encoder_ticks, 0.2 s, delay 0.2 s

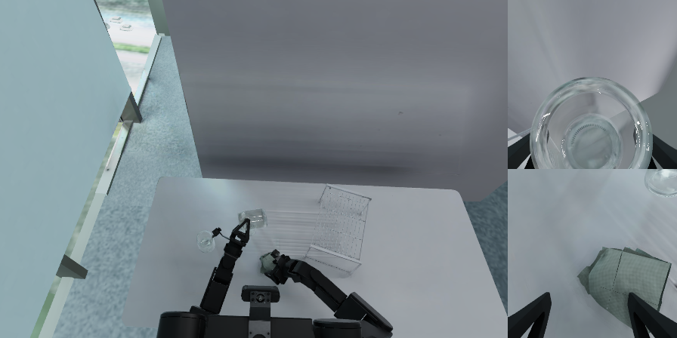R joints -13 33 48 -98 -41 14 41, 329 -55 87, 26 66 -71, 83 -53 -19, 66. L joints 1 -3 -17 100 80 -13 -5, 442 55 313, 83 -40 38, -45 -9 89, 74. Camera -83 21 1432, 57 1 -82, 4 -100 1
1903,2424,2589,929,1578,2205,2520,66,2062,2018,1852,3189,2958,1895,1996,74

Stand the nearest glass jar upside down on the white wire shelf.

1922,2453,2502,850,1392,2152,2550,80,2062,2018,1852,3189,2958,1895,1996,45
